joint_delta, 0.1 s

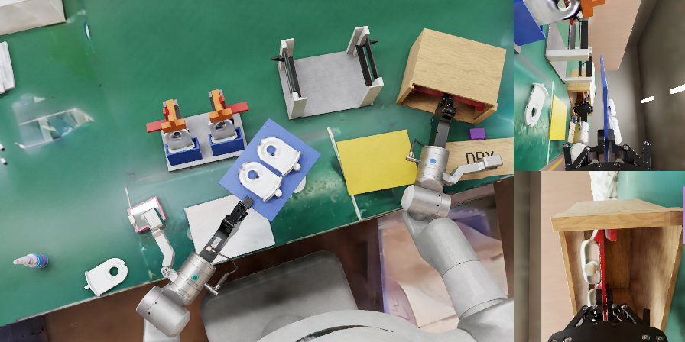R joints -15 19 1 -76 126 -26 31, 418 -506 66, 81 -58 0, 0 -1 -100, 4. L joints 27 12 9 -105 -85 43 -17, 320 6 151, 56 -83 0, 1 0 100, 4. Camera 173 37 1036, 22 -8 -97, -33 -94 0

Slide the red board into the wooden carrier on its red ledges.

R500500500500501500500496 L500500500500500500500496
